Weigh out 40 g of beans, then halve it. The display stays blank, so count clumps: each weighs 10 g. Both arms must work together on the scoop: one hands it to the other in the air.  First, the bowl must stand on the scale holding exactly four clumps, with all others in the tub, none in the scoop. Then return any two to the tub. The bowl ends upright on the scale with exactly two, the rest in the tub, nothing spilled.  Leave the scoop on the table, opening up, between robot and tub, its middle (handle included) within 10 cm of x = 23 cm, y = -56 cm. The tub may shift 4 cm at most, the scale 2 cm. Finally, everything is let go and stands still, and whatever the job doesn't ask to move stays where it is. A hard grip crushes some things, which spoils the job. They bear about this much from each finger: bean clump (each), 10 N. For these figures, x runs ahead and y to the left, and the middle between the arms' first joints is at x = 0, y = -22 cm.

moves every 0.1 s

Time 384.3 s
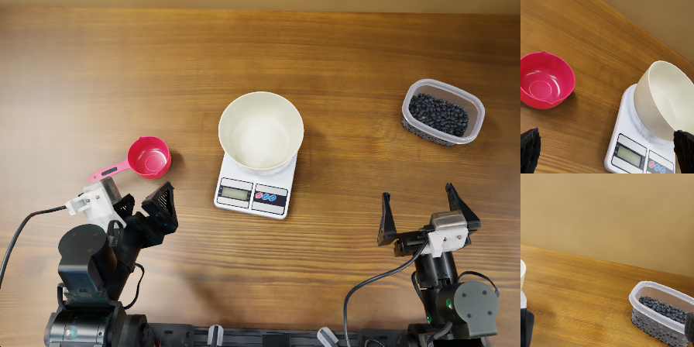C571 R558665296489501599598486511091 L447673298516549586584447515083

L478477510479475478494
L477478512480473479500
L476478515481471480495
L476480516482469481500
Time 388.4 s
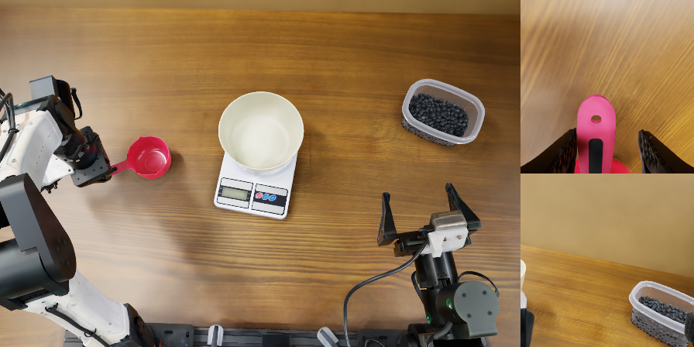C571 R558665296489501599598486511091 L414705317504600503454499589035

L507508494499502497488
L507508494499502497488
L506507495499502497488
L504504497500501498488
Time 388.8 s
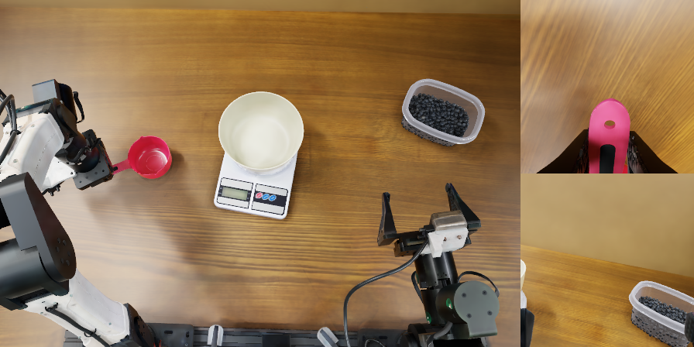C571 R558665296489501599598486511091 L415707316506600502455501589021

L503502498500501499488
L501501498499501500494
L500501498499500500494
L499501498499500501494
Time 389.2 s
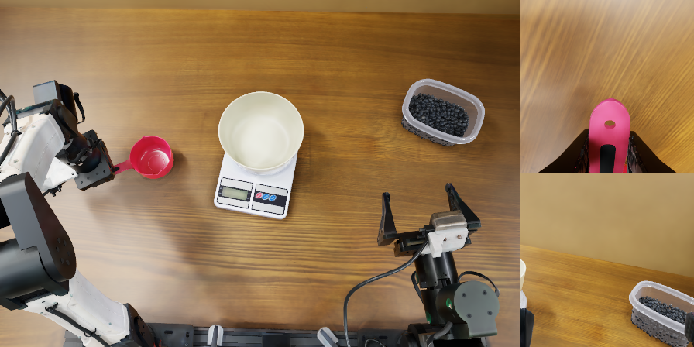C571 R558665296489501599598486511091 L416707316508600502456501590021

L499501498499500501504
L499501498
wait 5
R497500500497499502500 L499493499499502501500
R494500499493498503500 L499486499500504501500
R487499497484495508495 L508468494500510501500
R481491495479494514495 L516451492503515501500
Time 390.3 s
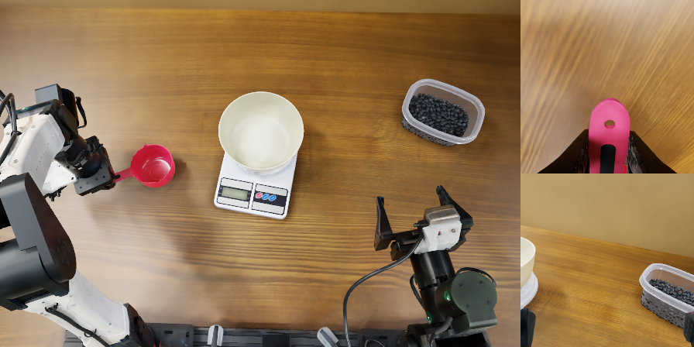C571 R555669296485516597598491517088 L418706310509599493460509591021

R476487493473494518491 L532438490508520501500
R473487491469495521494 L546432488512523501500
R471486490466499520491 L558438481511524500500
R469485489465501520494 L565448474507524499500
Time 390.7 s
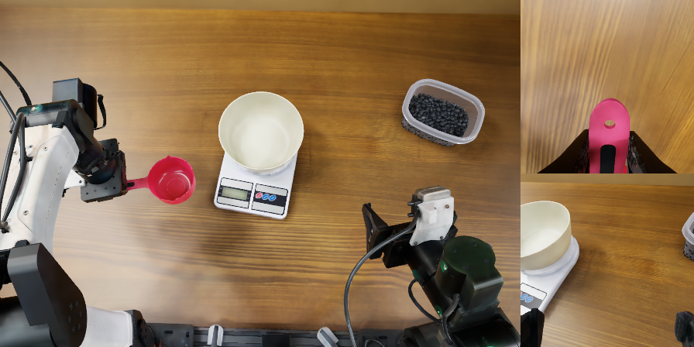C571 R546669291474551582597514522078 L432687302506600496485505599021

R468484488464504517490 L571460476505523498500
R469483488463507515493 L576468481505522497500
R465483488463511512489 L581477486505520497500
R463483488463514509492 L583482490504518496500
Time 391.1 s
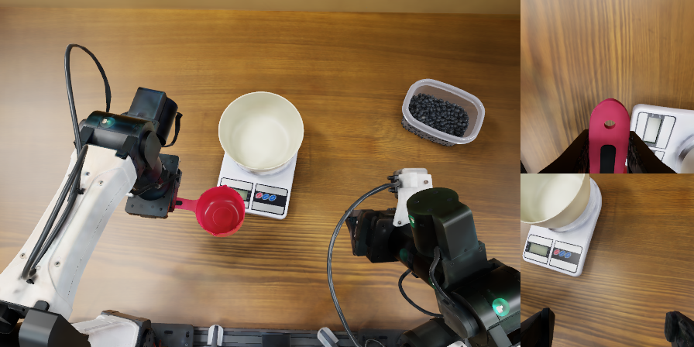C571 R536667285471581552595529507065 L457681293504600494517505598021

R460485488463517504489 L579483495504515496500
R458487489464520500492 L574482500504512495500
R456490489469521496489 L556485503503507495500
R457493489472522493493 L541486503503503495500
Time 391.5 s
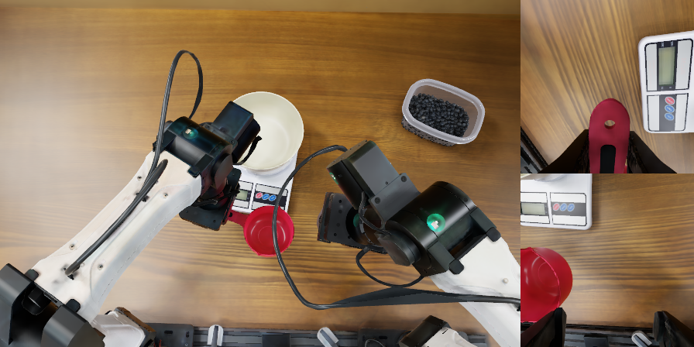C571 R524664280484597516597519483051 L477680290502600494534505594021

R466495492480519494494 L525485504503500494500
R474496495487516496500 L518485505503499494500
R486496497494511499500 L513485505503498494500
R491496498498507501500 L513486505503498494500
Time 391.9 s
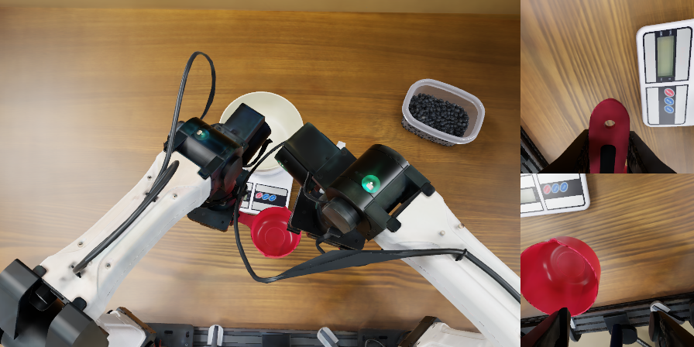C571 R516664279491599504594510468047 L479680290502600494535505594021

R495496499499505502500 L513486505503499494500
R496497499500503502500 L513486505503499494500
R496497499 L510488503502499495500
R497497499 L507493501501499497500
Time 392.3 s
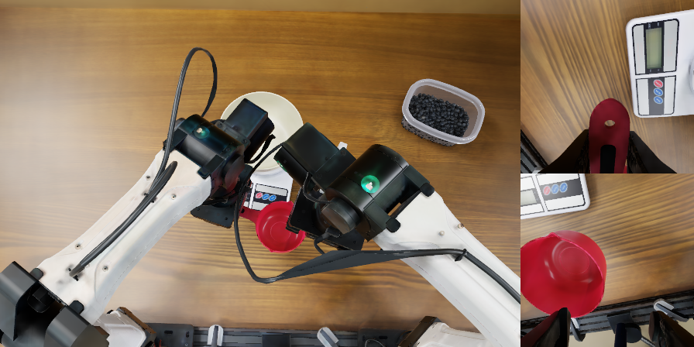C571 R516664278490599503593510466047 L482677292505600497534501594021

R497497499 L504496499
R498497500 L502497499
R499498500 L500498500
L500498500
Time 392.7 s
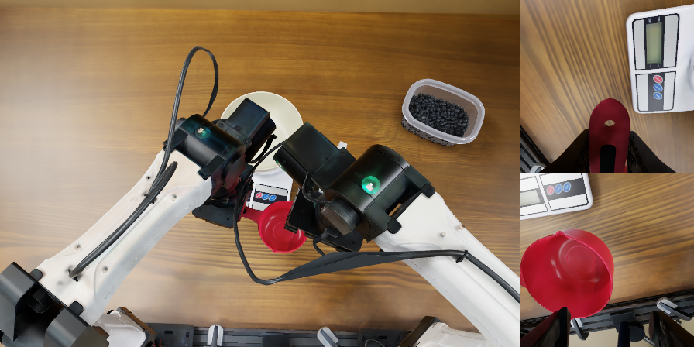C571 R515663278489599504593511465047 L482677291506600497533501594021

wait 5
R500505500
R499511499
R500523497499500499494
R501533496499500498494
R502534496
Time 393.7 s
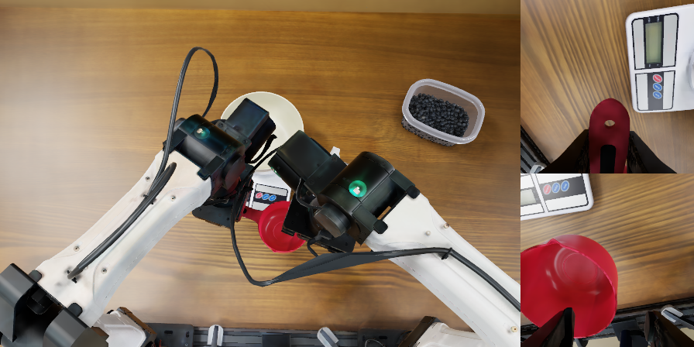C571 R514670279489599503593511465042 L482677291506600497534501594021

R502530496
R502524496
R502520497
R503513497500501500494
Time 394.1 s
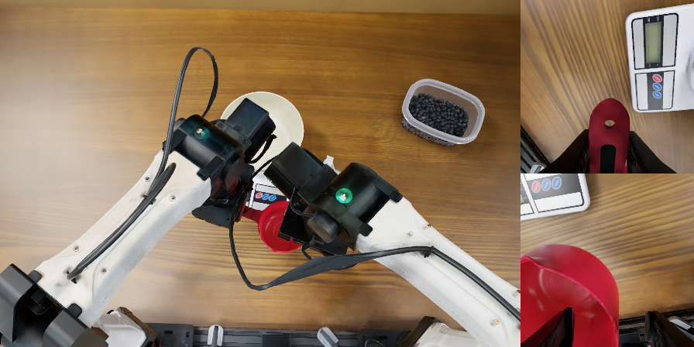C571 R513677278490599503593511465040 L482677291506600497534501594021

R504508497499501500494
R504505497499500500488
R504503498500500500488
R504503498500500500488
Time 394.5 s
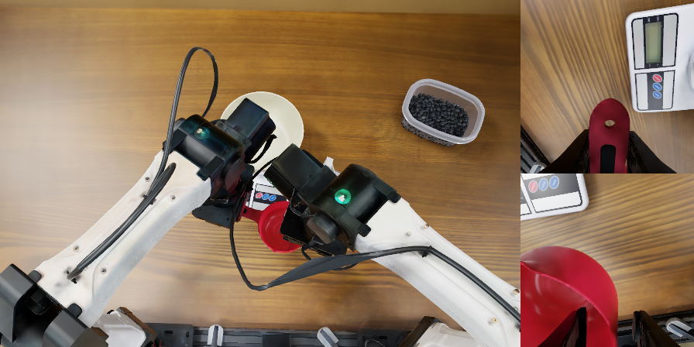C571 R513678278490599503593511465025 L482677291506600497534501594021

R504503498500500500488
R503502499500500500488
R502501500500500500490
R502501500500500500493
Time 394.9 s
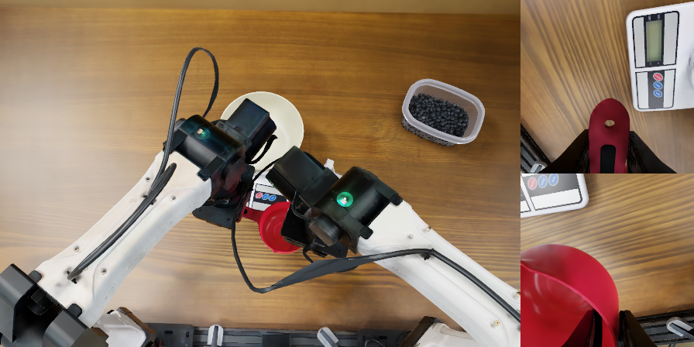C571 R513678277489599503593512465009 L483677291507600497534501594021

R502502500500500499495
R502501500500500499495
R501500500500501499495 L498500501
R501499501501501499504 L498501501
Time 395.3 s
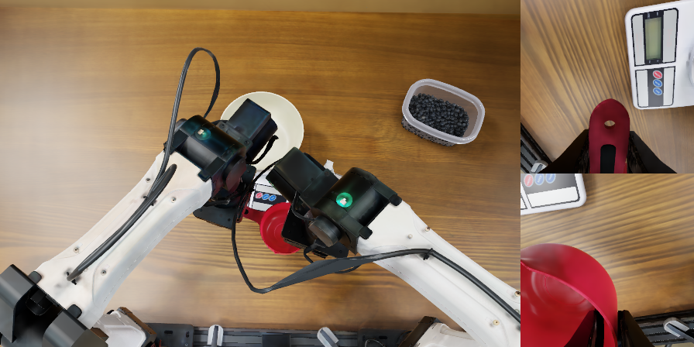C571 R514679277489599502594511467007 L483676291507600497535500594021

L498501501
L498501500
L498501500
R501499502
R500499502 L498501500
R500499502
R500499502
R501499502
R500499502
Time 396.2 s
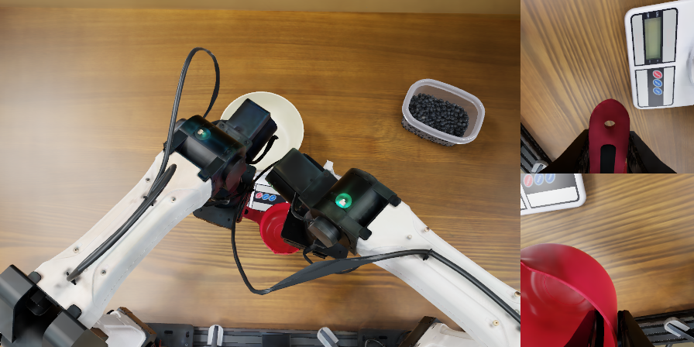C571 R514679277489599502594511466007 L483676291507600497535500594021

R500499502
R500499502
R500499502
R500499502
hold
L499501500499499500540
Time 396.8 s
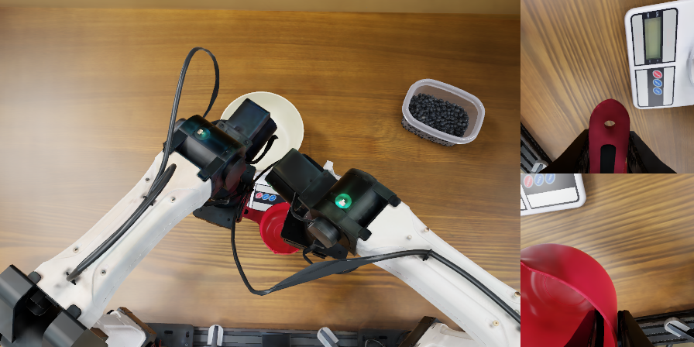C571 R514679277490599503593510466007 L483676291507600497534500594030

L499501500499499500540
L499501501500501501521
R498500497498498502500 L503501499
R497500497498498502500 L504501499500503500500
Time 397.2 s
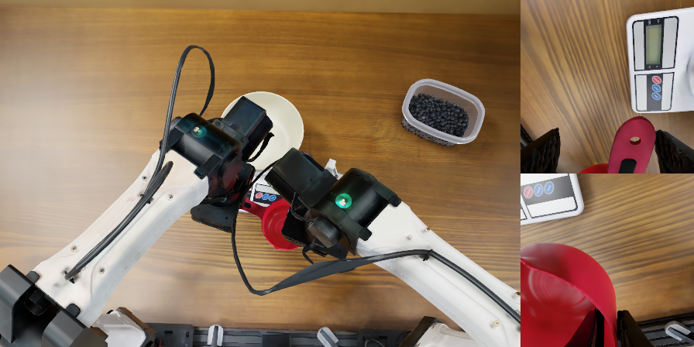C571 R514679278491600505593510464007 L482676291507600497532501595060

R498500497498498502500 L503501499
R505501498498497502500 L498497500500505500500
R513502499498497501500 L494493500501508500500
R534504501498497500500 L480481503502515501500
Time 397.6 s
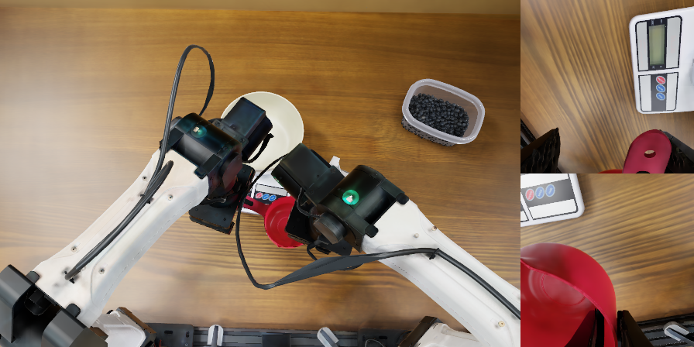C571 R516678279489599504593512465007 L481676291506600495536502593060

R553509502498496499500 L468470506504522502500
R573512507499497498500 L448470512506530503500
R584515510500496496500 L435476515507537503500
R583519506499491496500 L428483520508542503500
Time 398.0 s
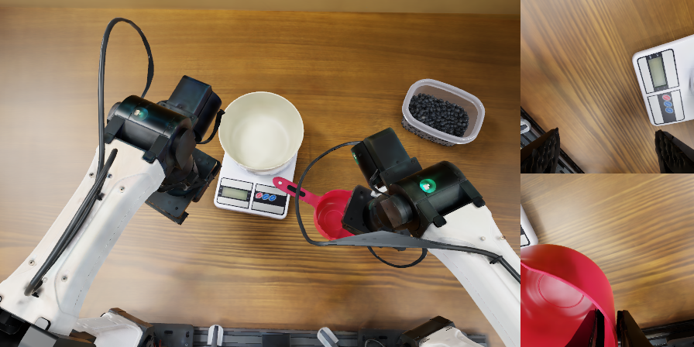C571 R540680282489599505590512458006 L463669295502600497555501584060

R581521504498487497500 L426487519507546505500
R579524503498485497500 L433490515507545505500
R577526503498484498500 L441491513506543505500
R576528504498483498500 L458492509505536504500
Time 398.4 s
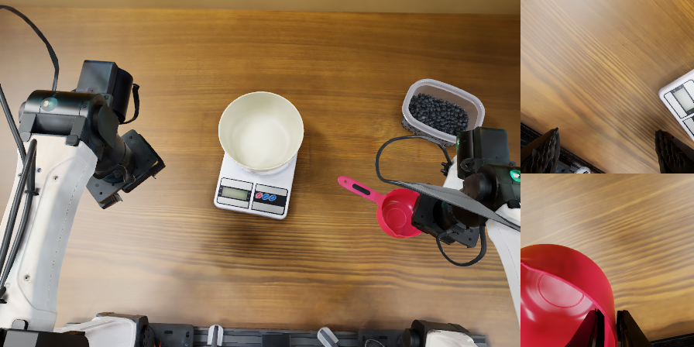C571 R569685285492600505590509458006 L441667299499600500580501560060

R575531505496483499500 L471493510504528503500
R575533504495483499500 L486493509504519502500
R575531506496484499500 L493493509505512501500
R561535508499485499500 L497494508504507501500
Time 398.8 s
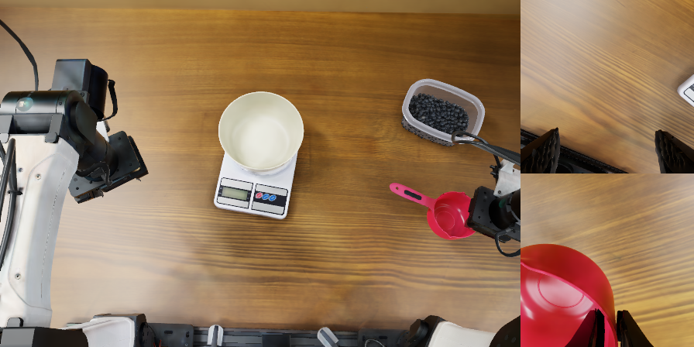C571 R595695286493600502593507463006 L436667300498600501589502545060

R544543506499487499500 L497495508504504500500
R520540500498489501500 L497495507504502500500
R505535495496492502500 L498495507504501500500
R496528491496494503500 L499495506503501500500
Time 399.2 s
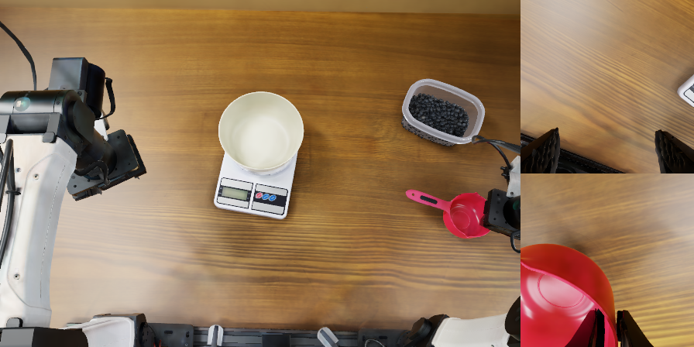C571 R605704289495600504596506471006 L436666301497600503590501543060

R495525492496496503500 L500496504
R494519491496498503500 L500498502
R494515491496498502500
R494513492497499502500
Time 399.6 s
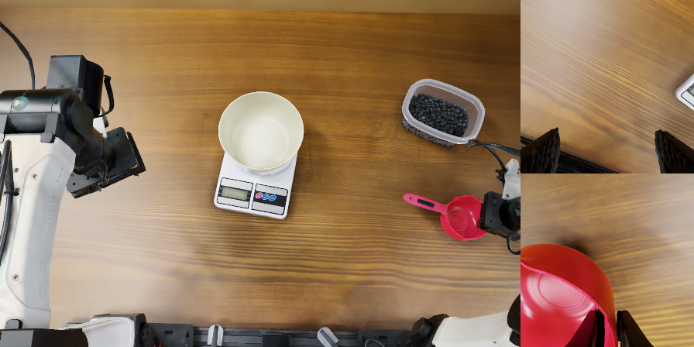C571 R605707288495600503596506472006 L436665302497600504591501542060

R495512493497499502500
R495511493497499502500
R495510493497499502500
R495509494497499502500
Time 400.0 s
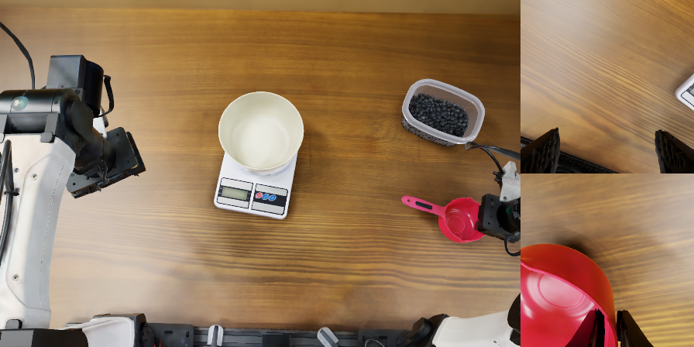C571 R604709287494600502596507472006 L436665302497600504591501542060

R497506496498499502500
R499503498
hold
R500501500500500500528
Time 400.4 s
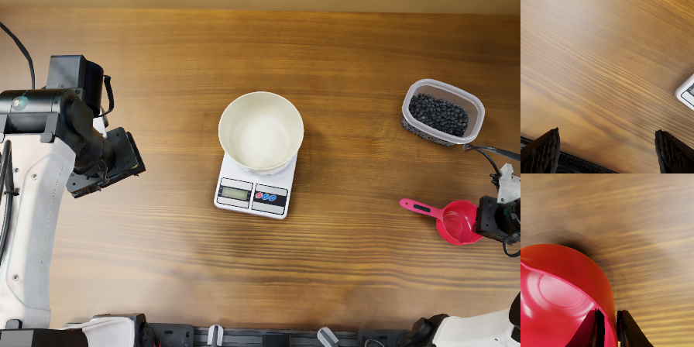C571 R604710287493600501596507473012 L436665302497600504591501542060

R500501500500500500528
R500500499500500500516
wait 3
R500492500
R501485500501501499500
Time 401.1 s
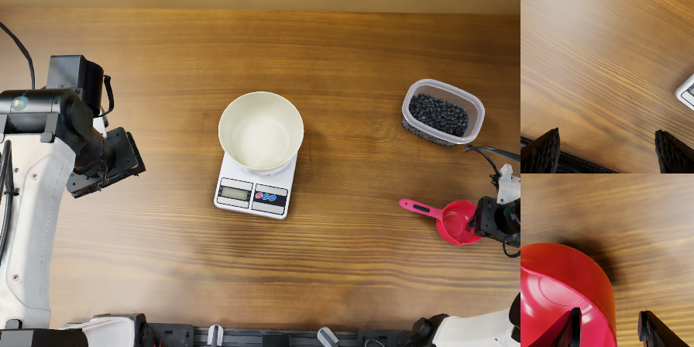C571 R603710286492600500596508473033 L436665302497600504591501542060

R502464506503503498500
R504442514506505496500
R499435543510507492500
R490441566511509491500
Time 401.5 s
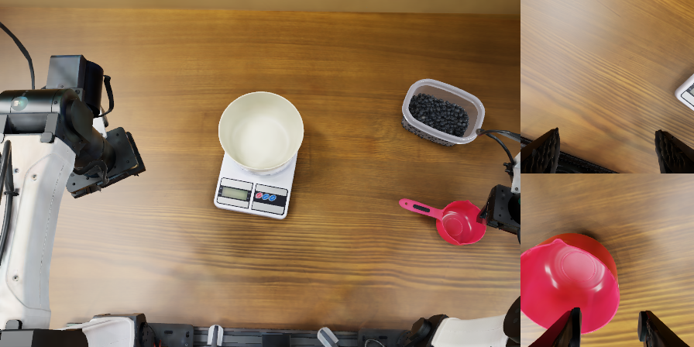C571 R603696291495600502596506471033 L436665302497600504591501542060

R478458578509510493494
R474472580507512495494
R473487579505514496489
R473492580505515496492
